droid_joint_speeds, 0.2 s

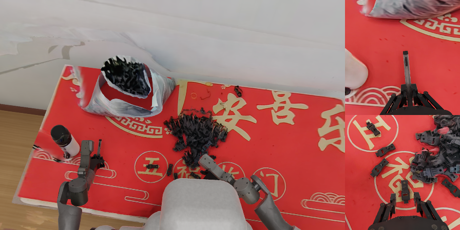R joints -7 37 -33 -124 12 52 19, 305 -37 57, 38 56 -74, 83 -56 -1, 32. L joints 40 35 -21 -120 -44 38 6, 362 395 61, 74 3 -67, 4 -100 0, 10. Camera -38 57 1239, 46 3 -89, 6 -100 0

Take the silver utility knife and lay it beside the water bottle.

[0.09, -0.08, -0.09, 0.14, -0.05, 0.01, 0.01, 0.54, 0.02, 0.04, -0.05, 0.10, 0.00, -0.07, -0.10, 1.00]
